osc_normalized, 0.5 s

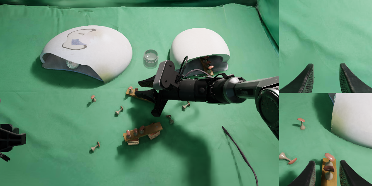R 379 -21 51, 29 85 -44, 95 -31 4, 28. L 208 282 153, 50 0 -86, -2 -100 0, 30. Camera -1 -13 681, 50 0 -86, -1 -100 0

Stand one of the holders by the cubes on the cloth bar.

[-0.108, -0.103, -0.004, -0.416, 0.006, -0.370, 0.44, 0.000, 0.000, 0.000, 0.000, 0.000, 0.000, 0.40]
